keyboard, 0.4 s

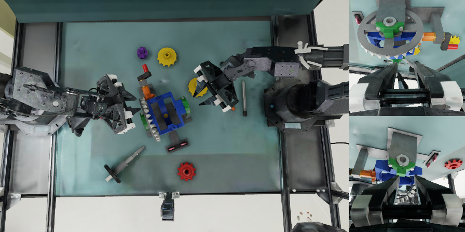R 93 639 161, -48 84 -25, 57 8 -82, 29. L -105 594 131, 48 86 17, -38 3 93, 29. Camera 797, 2 99 16, 100 -2 0

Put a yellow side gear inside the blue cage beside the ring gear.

R> d10 r4 s1 i4 q9 j1 x1 L> d19 r5 w53 k3 q4 j6
